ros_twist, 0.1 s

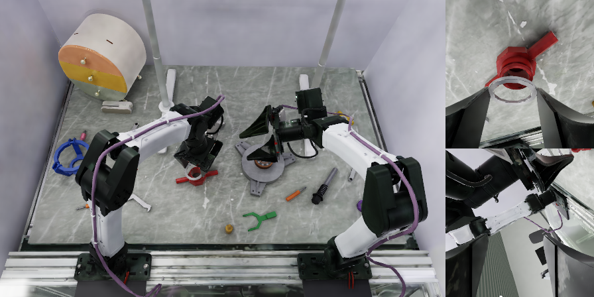R 276 -57 210, 3 94 -35, -39 -31 -87, 69. L 281 90 67, 13 -10 -99, -49 -87 3, 59. Camera -175 42 954, 51 -4 -86, -1 -100 4

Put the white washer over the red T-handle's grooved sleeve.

right_twist: {linear: {x: 0.000, y: 0.000, z: 0.000}, angular: {x: 0.00, y: 0.00, z: 0.00}}
right_gripper: {position: 0.070}
left_twist: {linear: {x: 0.000, y: 0.000, z: 0.000}, angular: {x: 0.00, y: 0.00, z: 0.00}}
left_gripper: {position: 0.019}
